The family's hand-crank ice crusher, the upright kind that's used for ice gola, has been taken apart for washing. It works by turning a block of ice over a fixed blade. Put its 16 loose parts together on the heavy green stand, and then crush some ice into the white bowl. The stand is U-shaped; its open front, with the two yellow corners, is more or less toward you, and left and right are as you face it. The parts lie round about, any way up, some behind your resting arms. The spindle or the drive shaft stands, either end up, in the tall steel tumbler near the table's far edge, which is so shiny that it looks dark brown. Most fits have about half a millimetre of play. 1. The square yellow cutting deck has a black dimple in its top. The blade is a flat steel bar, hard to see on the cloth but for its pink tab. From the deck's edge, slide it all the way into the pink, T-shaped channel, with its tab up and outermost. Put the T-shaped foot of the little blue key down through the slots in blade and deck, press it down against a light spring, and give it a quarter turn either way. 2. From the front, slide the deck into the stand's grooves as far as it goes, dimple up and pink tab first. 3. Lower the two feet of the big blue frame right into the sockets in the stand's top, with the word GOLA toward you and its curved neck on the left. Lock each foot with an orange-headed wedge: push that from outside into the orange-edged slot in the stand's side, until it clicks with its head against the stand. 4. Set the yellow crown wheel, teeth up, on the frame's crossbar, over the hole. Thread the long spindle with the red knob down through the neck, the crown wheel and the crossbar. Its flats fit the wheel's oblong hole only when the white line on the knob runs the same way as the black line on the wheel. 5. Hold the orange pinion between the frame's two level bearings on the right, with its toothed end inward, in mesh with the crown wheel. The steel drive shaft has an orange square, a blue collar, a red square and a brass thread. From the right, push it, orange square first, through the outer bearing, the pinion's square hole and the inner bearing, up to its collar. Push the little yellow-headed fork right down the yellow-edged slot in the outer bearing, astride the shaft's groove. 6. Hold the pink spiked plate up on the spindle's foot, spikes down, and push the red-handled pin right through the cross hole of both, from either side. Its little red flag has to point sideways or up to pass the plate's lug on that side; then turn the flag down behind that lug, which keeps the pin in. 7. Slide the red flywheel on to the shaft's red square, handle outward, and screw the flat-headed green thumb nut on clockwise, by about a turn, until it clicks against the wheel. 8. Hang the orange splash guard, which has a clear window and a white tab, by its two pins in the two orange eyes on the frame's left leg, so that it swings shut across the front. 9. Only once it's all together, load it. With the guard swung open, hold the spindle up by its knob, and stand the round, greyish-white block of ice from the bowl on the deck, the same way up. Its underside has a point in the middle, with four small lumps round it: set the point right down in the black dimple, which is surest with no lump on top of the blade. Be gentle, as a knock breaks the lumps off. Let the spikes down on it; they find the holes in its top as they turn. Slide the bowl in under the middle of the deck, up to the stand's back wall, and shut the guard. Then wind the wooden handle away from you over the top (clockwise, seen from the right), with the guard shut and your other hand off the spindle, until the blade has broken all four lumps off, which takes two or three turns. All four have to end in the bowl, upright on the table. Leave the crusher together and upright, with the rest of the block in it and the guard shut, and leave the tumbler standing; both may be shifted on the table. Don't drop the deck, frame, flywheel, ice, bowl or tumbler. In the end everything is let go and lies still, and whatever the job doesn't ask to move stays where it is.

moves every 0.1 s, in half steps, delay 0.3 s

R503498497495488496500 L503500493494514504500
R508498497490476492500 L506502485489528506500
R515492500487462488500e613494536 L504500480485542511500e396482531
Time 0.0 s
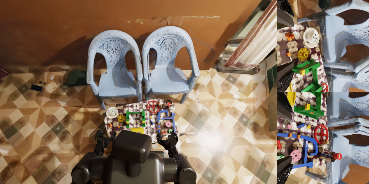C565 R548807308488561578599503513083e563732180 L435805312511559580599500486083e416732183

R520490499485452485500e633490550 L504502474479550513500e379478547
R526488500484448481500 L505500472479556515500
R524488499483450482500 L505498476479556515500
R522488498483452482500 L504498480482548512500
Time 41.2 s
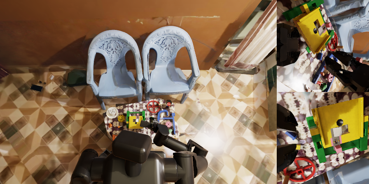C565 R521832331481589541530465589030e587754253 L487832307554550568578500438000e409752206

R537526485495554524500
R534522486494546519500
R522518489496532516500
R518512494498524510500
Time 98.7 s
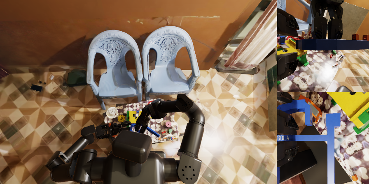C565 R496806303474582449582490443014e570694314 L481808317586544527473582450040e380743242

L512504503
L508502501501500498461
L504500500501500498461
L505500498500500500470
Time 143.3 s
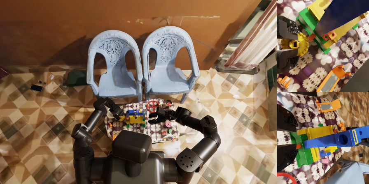C565 R517825335424565505521518596028e602721285 L455835344527594478437500423022e406747285

R469458438470548531500e532508429 L491490444503502488490
R471460438470548531500e526512431 L498496421503504482490
R469462440468550530500 L498500415502504484490
R467464439468550530500 L507494425502504484490
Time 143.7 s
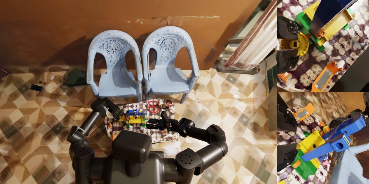C565 R512817324416550522547544577028e610721273 L456827340531593479436504423022e400747279

R463466437468550530500 L521484439503506482490
R464470435468550530500 L527480450503504482490
R465474442472542527500 L544470462504504480490
R469480448473536524500 L554464468504506480490
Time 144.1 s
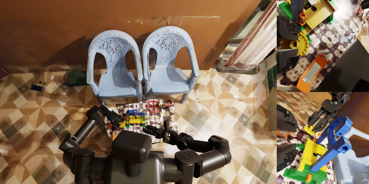C565 R506810313419539543557569545028e613724262 L458826325542588480435515426022e391748267

R480486466481528516500 L575450475505506476490
R485490472487520512500e489526469 L593438480506506474490
R494494489493510506500e496514479 L596438483506506474490
R497498497 L588446486505506476490
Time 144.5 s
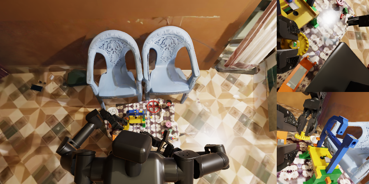C565 R500804303428535559552585513028e611731254 L470818317556581481435528429022e389748262

L563462489504504484490
L547472491503504488490
L521486496500502494490
L509494499
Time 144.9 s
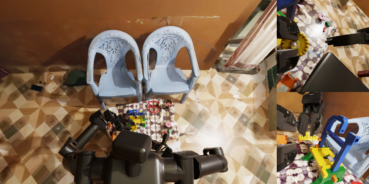C565 R499804301429535561550586508028e610733251 L485808315566573482437540433022e391751261

hold
hold
R490504509
R480510518
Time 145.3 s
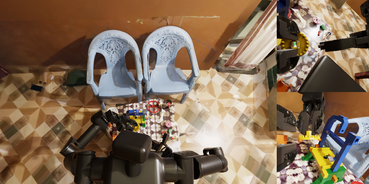C565 R499804301429535561550586508028e610734252 L489806314568571482438543434022e393752261

R472514527
R467516532
R474512526
R486508518
R493508512
